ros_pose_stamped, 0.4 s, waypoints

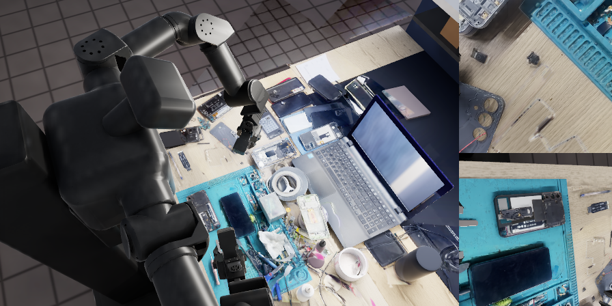R 147 -203 137, 12 65 -75, 98 -18 0, 33. L 404 170 27, -6 7 -100, -67 73 9, 23. Camera 33 -476 1231, 21 46 -87, 91 -41 0
right_pose: {position: {x: 0.1470, y: -0.2031, z: 0.1370}, orientation: {x: -0.718, y: -0.599, z: -0.273, w: 0.227}}
right_gripper: {position: 0.0325}
left_pose: {position: {x: 0.4044, y: 0.1703, z: 0.0267}, orientation: {x: 0.363, y: -0.931, z: -0.042, w: 0.013}}
left_gripper: {position: 0.0226}

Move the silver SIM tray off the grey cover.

right_pose: {position: {x: 0.1472, y: -0.2033, z: 0.1371}, orientation: {x: -0.718, y: -0.599, z: -0.272, w: 0.227}}
right_gripper: {position: 0.0336}
left_pose: {position: {x: 0.3090, y: 0.1684, z: 0.0433}, orientation: {x: 0.492, y: -0.870, z: -0.018, w: 0.007}}
left_gripper: {position: 0.0128}
